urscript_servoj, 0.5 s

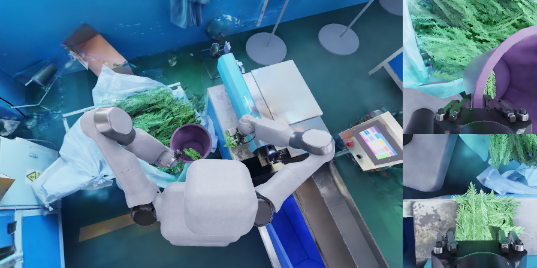R joints -139 -42 76 102 21 -25 -49, 411 -231 663, 0 1 -100, 95 33 0, 59. L joints 107 72 -43 -141 130 -19 6, 271 133 731, 21 -16 -97, 79 -55 26, 18. Camera 26 12 1898, 33 0 -95, 2 -100 1
servoj([-2.4337, -0.7350, 1.3259, 1.7856, 0.3578, -0.4393, -0.8490]) # right
rq_move(85) # right
servoj([1.8708, 1.2588, -0.7557, -2.4577, 2.2636, -0.3400, 0.1092]) # left
rq_move(202) # left

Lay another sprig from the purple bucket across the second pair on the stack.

servoj([-2.3897, -0.7193, 1.3285, 1.8129, 0.3597, -0.4471, -0.8871]) # right
rq_move(84) # right
rq_move(255) # left
